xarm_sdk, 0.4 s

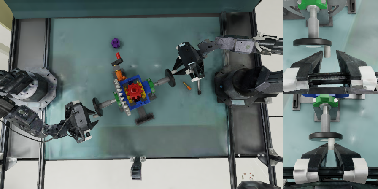R 47 -166 122, -22 56 -80, 93 37 0, 12. L -139 172 98, 22 -55 -81, -93 -36 -1, 30. Camera -161 -10 797, 16 -2 -99, -2 -100 2
right.set_servo_cartesian([47.5, -166.0, 122.2, 179.7, -36.9, 112.2])
right.set_gripper_position(169)
left.set_servo_cartesian([-138.6, 172.4, 97.9, -179.6, -36.0, -69.1])
left.set_gripper_position(412)

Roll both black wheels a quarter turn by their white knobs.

right.set_servo_cartesian([47.4, -166.3, 122.0, 179.7, -36.9, 112.2])
right.set_gripper_position(141)
left.set_servo_cartesian([-133.5, 171.4, 97.2, -179.5, -36.0, -68.3])
left.set_gripper_position(409)
